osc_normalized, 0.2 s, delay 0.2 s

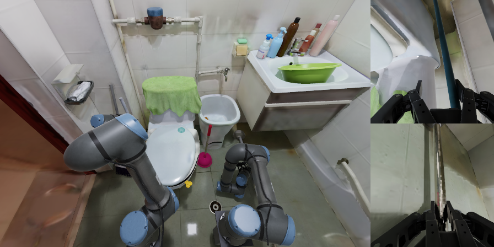R 497 -602 48, 61 -58 -54, -5 -70 71, 23. L 678 355 553, 65 -36 -67, 49 87 0, 62. Camera -118 26 1369, 67 -4 -74, -6 -100 0

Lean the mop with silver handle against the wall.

[0.001, -0.001, 0.037, -0.001, 0.022, 0.000, 1.00, -0.033, 0.018, 0.032, 0.000, 0.000, 0.000, -0.43]
